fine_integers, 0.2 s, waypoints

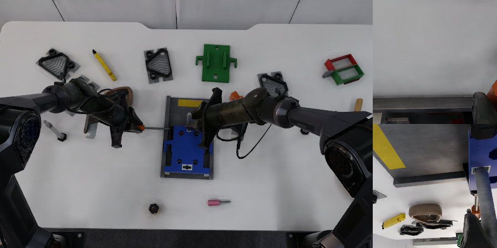R 317 -20 106, 17 65 -74, -97 25 0, 26. L 327 140 50, -3 -51 -86, 100 -5 -1, 16. Camera -1 1 858, 38 0 -92, -1 -100 0
31741,-1972,10623,-15257,19794,5887,2580,32683,13972,4961,19657,18837,-5524,1575

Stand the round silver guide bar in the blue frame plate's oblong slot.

31215,-3965,12958,-15192,19839,5911,2594,32584,12674,4952,19661,18829,-5531,1162
